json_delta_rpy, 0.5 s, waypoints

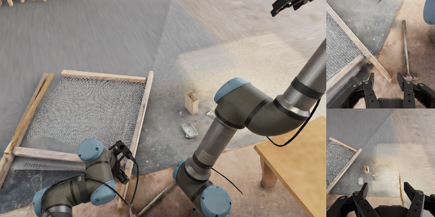R 375 -639 722, 53 -8 -85, -2 -100 8, 88. L 259 50 192, 9 -25 -96, -94 -35 0, 60. Camera -186 41 1107, 60 -24 -76, -37 -93 0

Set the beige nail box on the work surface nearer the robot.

{"right": {"position": {"x": 60.1, "y": -52.8, "z": -133.6}, "rotation": {"roll": 14.1, "pitch": 9.9, "yaw": 2.4}}, "left": {"position": {"x": 0.2, "y": 0.0, "z": 0.0}, "rotation": {"roll": 0.0, "pitch": -0.1, "yaw": 0.0}, "grip": 0.69}}
